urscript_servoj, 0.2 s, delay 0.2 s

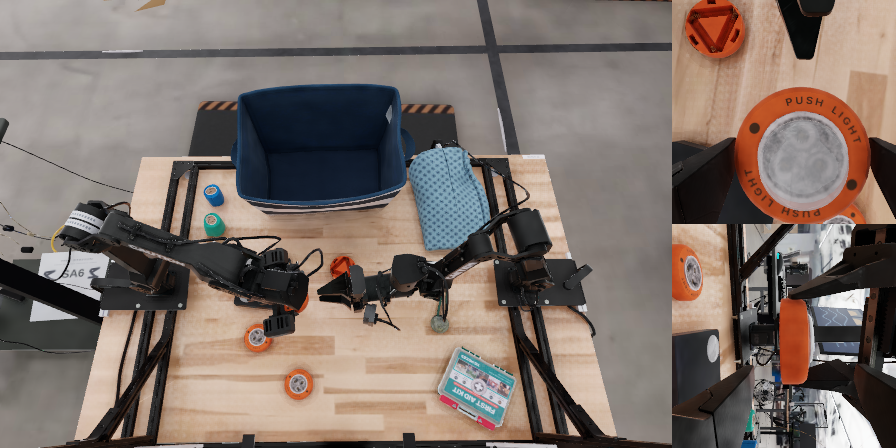R joints 9 115 43 70 1 -90, -63 41 151, -12 99 -4, 0 4 100, 53. L joints -16 90 70 -49 -9 -22, -71 112 153, 6 -39 -92, -99 -13 -1, 67. Camera -301 9 1037, 42 0 -91, -1 -100 -1
servoj([0.1500, 2.0110, 0.7544, 1.2199, 0.0165, -1.5685]) # right
rq_move(85) # right
servoj([-0.2795, 1.5625, 1.2195, -0.8507, -0.1654, -0.3764]) # left
rq_move(41) # left

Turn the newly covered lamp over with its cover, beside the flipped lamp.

servoj([0.1382, 2.1207, 0.9453, 1.1405, 0.0046, -1.5752]) # right
rq_move(81) # right
rq_move(75) # left
